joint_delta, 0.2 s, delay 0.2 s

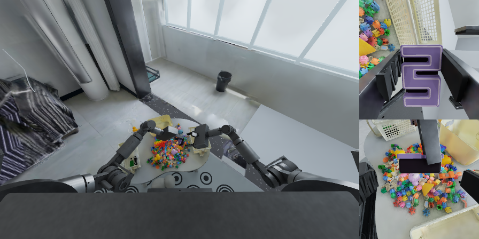R joints 120 -76 -106 -63 56 66 -64, 530 -60 225, 14 75 -64, 98 -18 0, 96. L joints 54 104 -85 -50 -30 64 -15, 559 -2 198, 8 -78 -63, -11 -63 77, 39. Torso joints 11. Base. Camera 62 -2 1029, 64 0 -77, 0 -100 0

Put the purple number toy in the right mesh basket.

L500500500500500500500486 B500519522
